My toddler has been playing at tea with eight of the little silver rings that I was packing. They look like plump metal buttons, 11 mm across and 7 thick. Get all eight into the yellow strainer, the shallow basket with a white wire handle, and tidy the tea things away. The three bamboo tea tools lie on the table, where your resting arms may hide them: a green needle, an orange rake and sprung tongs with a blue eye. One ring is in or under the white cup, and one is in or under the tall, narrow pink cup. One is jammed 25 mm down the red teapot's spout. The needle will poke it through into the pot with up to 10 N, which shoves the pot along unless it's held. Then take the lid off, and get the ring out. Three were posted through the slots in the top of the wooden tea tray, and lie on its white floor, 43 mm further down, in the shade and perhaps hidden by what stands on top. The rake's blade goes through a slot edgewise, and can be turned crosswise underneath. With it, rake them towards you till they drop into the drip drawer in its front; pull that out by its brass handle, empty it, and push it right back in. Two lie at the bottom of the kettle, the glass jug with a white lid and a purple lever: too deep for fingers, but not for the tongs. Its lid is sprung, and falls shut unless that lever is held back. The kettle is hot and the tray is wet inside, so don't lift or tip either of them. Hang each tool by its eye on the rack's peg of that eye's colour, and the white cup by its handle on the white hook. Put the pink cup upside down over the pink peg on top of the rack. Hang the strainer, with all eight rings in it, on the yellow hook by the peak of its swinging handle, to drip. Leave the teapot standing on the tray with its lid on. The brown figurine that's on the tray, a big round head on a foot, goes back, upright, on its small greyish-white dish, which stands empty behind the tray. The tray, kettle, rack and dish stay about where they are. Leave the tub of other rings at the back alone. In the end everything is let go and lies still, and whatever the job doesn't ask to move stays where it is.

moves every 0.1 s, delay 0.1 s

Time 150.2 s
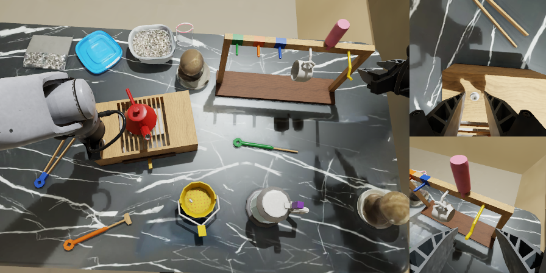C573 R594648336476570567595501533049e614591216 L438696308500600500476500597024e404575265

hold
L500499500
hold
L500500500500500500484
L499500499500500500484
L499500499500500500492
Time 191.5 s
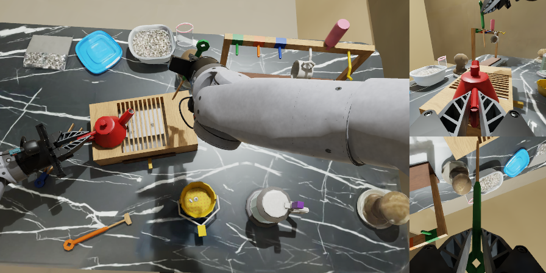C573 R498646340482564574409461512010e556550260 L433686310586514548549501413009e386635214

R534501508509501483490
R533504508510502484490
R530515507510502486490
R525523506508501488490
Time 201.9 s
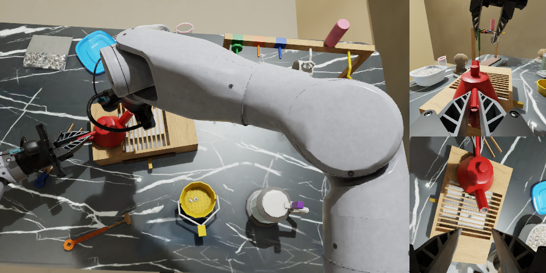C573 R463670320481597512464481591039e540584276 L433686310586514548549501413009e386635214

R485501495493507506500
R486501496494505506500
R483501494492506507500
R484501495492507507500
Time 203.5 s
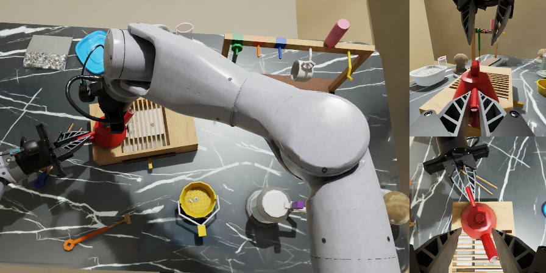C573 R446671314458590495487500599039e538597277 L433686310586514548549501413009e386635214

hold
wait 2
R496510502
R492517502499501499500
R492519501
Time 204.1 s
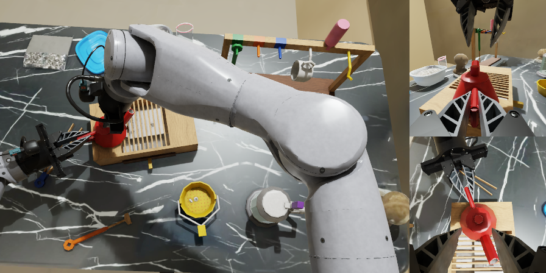C573 R446672315457590495489500599039e537598277 L433686310586514548549501413009e386635214

R494512500
R496510499
R496510499
R496510499
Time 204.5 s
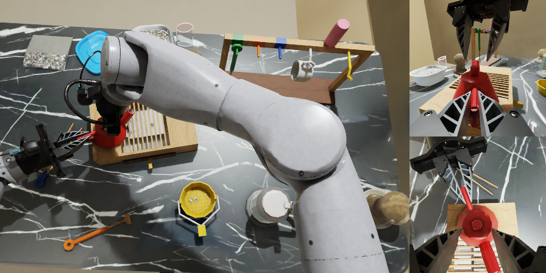C573 R443677315458591494489501599039e533601277 L433686310586514548549501413009e386635214

R497508500
R497506500
R498506500
R498505500
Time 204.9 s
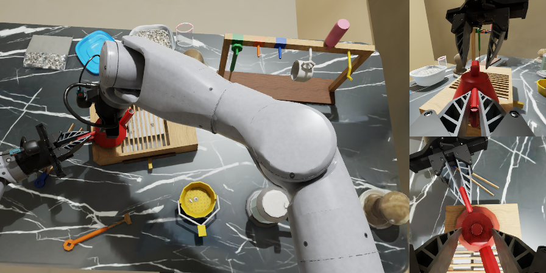C573 R442680315458591494489501599039e531602276 L433686310586514548549501413009e386635214

R498505500
R498505500
R499504500501500500466
R500502501501501500467
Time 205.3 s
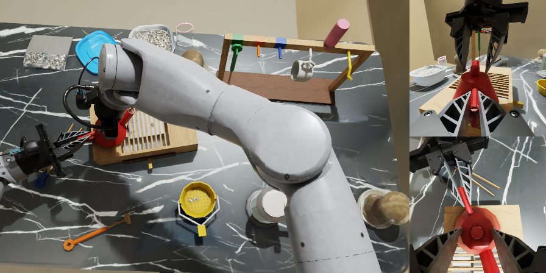C573 R441682315458591495489501599032e530603276 L433686310586514548549501413009e386635214

R500501500500500500481
R500501500500500500492
R500501500500500500492
R500501500500500500492
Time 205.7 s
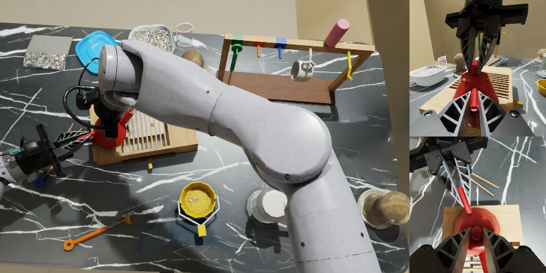C573 R441682315458590495489501599014e530603276 L433686310586514548549501413009e386635214

R501501500
R501501500
R501501500
R500501500
R500501500
R501485501
R502471501
R502466502
R511472503
R520476504
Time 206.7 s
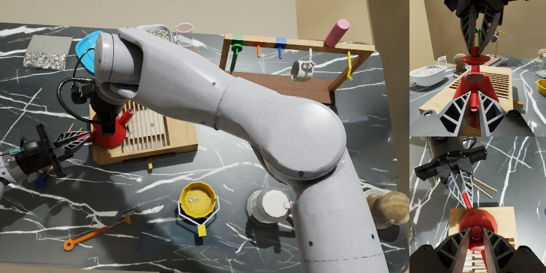C573 R442674315458591495490501599014e532599277 L433686310586514548549501413009e386635214

R530481507
R534485508
R535487507
R536489507 L501488499
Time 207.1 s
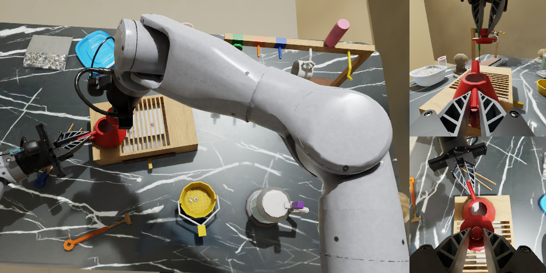C573 R453666316458590494489501599014e544594277 L433686310586514548549501413009e386634214

R537492508 L502476499
R538494508 L503467499502502501493
R538495507 L509472498503505504493
R538497507e528489494 L514480495503506505493
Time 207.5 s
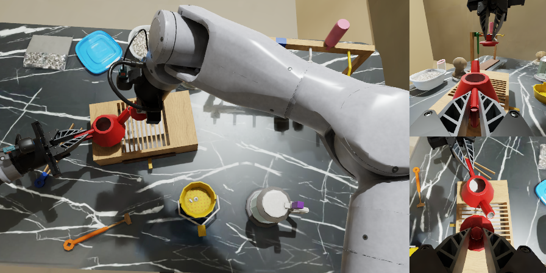C573 R468663317458590494489501599014e556590276 L434679309587516547547501412009e382629212

R538498507e526489493 L517483494503507505493
R539499508 L519485493503509507493
R539500507 L521484493505509508493
R538501507 L523484493505509507493
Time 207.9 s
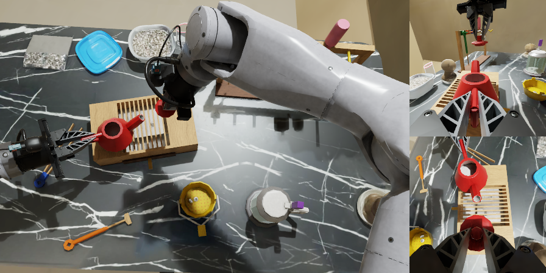C573 R482663319458590495489501599014e567587273 L440675305590524538537508407009e379623212

R537503507 L524487491505510507493e498495500
R537505507 L524488491506510507493e499498500
R537507506 L524487492507509506493
R535512505 L524490491507509506493
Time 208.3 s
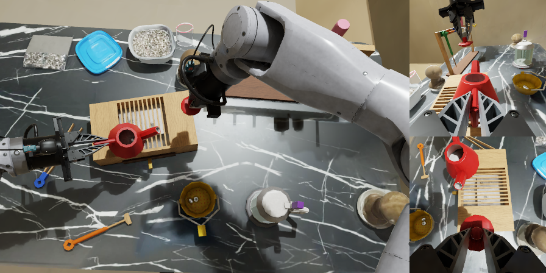C573 R497664321458590495489501599014e575587269 L449672301591532527523518404009e378620213

R534516505 L524491491508509505493
R533519504 L524491492508509505493
R533520505 L524492492509509505493
R532521504 L525493492509509504493
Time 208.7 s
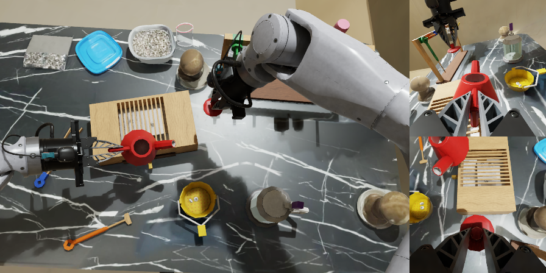C573 R510670322457590495489500599014e581589266 L458671296590538519508529405009e378620214

R532522504 L525493491509509503493
R520514503 L529494490511511504493
R508505501 L533495488514513505493
L536496487515513504493
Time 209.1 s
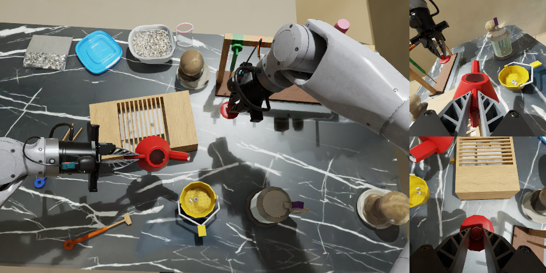C573 R519677323458590495490501599014e585592264 L467672291589544512492542410009e380623215

L535498487515513503493
L534503486514513502493e513526502
L534507487515513501493e516529501
L522502492509507499493
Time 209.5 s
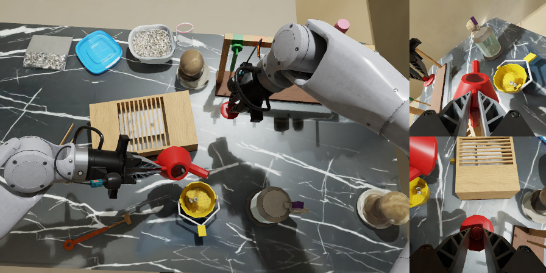C573 R520677323458590495490501599014e585592264 L480676285588548505472558423009e383630216

L521502493509506499493
L524510491514510502493
L525508488516509502493
L518504491518506502493
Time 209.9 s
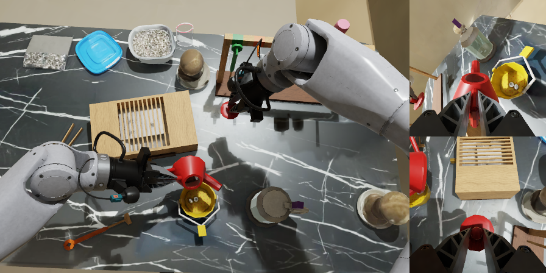C573 R520677323458590495490501599014e585592264 L488681281586550503462569438009e387637215

L512502490518504502493
L508500491518502502493
L505499491518501503493
L504499490517501503493
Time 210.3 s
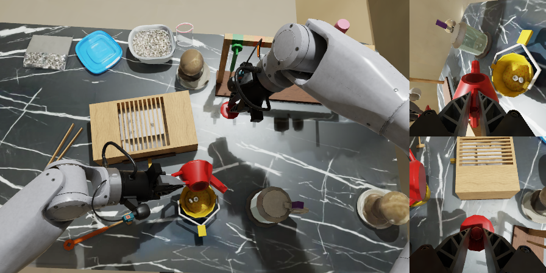C573 R520677323458590495489501599014e585592264 L491684278584552514456581461009e388638209

L504499491517501503493e503499475
L503500491518500503493e504499475
L505499491518500502493
L504500491517501503493
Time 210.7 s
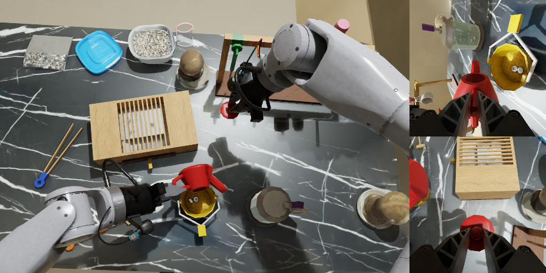C573 R520677323458590495489501599014e585592264 L492685276581551528451586485009e388637200

L504500492517500503493
L504500491517500503493
L505500490517501503493
L504501491517501503493
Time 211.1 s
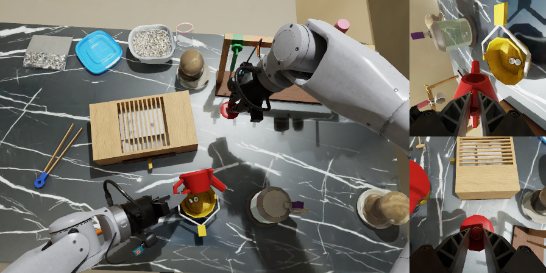C573 R520677323458590495489501599014e585592264 L492686273579547540447585505009e388635193

L504502491517500503493
L503503492517500504493
L503504492517500503493
L503506493517500503493
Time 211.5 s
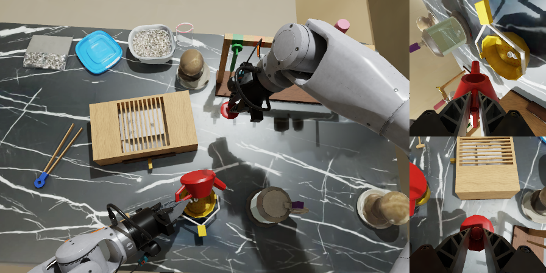C573 R520677323458590495489501599014e585592264 L493687270577537553442575531009e389634188

L502510493517500504493
L502510494517500504493
L501512495515500503493
L501511496513499502493
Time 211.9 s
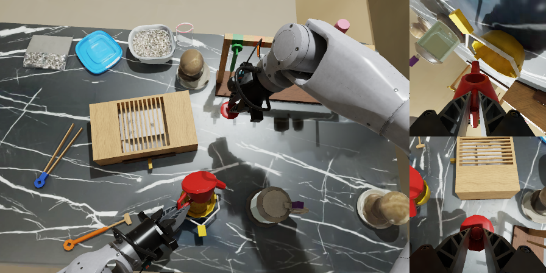C573 R520677323458590495489501599014e585592264 L494691267575526560439561550009e392636185

L500509499511499502493
L501504501505500501493
L500502502505500501493
L500502502507499501493
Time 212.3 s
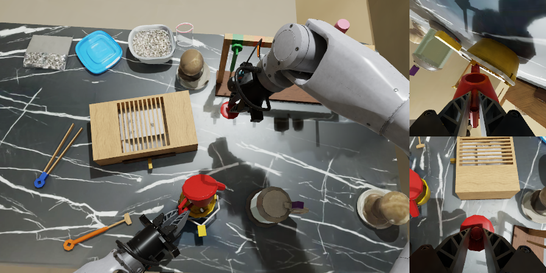C573 R520677323458590495489501599014e585592264 L494695265575520563438554557009e395638183

L500504501506499501493
L500503501505500501493
L500502502505500501493
L500502502506500501493
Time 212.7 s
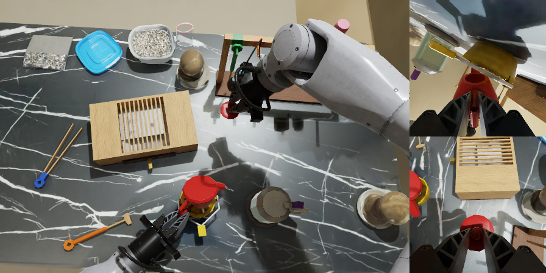C573 R520677323458590495489501599014e585592264 L494696265574515565437547562009e398640182

L500501502504499500493
L499500503e505503497
L500498503
L499499503
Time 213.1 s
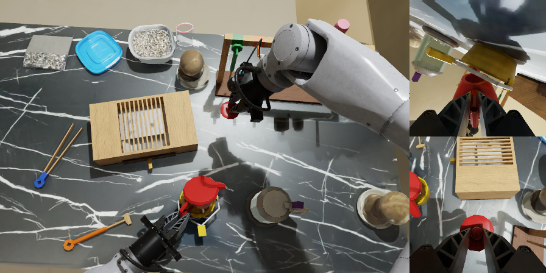C573 R520677323458590495489501599014e585592264 L495697264574513566436544563009e399642181

L499499503
L499499503
L499498503
L499498503
L499498502
L499498502
L499498502
L499498502
L500498502
L500498502
hold
